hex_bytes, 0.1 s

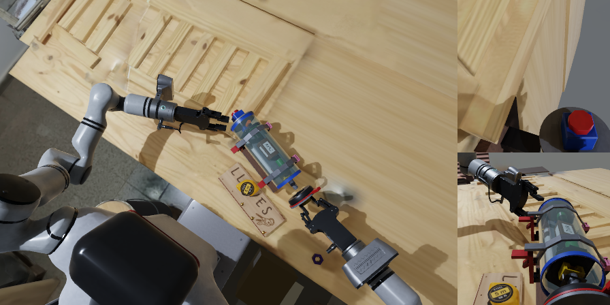R 145 647 -11, -53 49 69, 79 0 61, 30. L -84 639 217, 96 24 -17, 27 -94 20, 44. Camera 763, -10 97 20, 99 10 0

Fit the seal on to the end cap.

800800800800800800FFF82F8058138008008004D1
